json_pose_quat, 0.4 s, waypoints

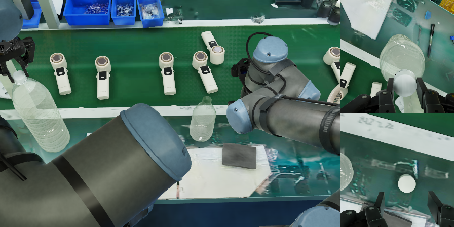R 405 -195 74, 3 3 -100, 26 -96 -2, 58. L 383 425 324, 1 1 -100, -49 87 0, 32. Camera -199 57 985, 57 -1 -82, -3 -100 0
{"right": {"position": [0.405, -0.195, 0.074], "rotation": [0.014, -0.991, -0.133, -0.018], "gripper": 0.058}, "left": {"position": [0.383, 0.425, 0.324], "rotation": [0.007, -0.253, 0.967, 0.002], "gripper": 0.032}}

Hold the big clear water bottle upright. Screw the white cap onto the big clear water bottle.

{"right": {"position": [0.410, -0.198, 0.064], "rotation": [0.003, -0.992, -0.125, 0.001]}, "left": {"position": [0.381, 0.424, 0.320], "rotation": [0.002, -0.253, 0.967, -0.001], "gripper": 0.000}}
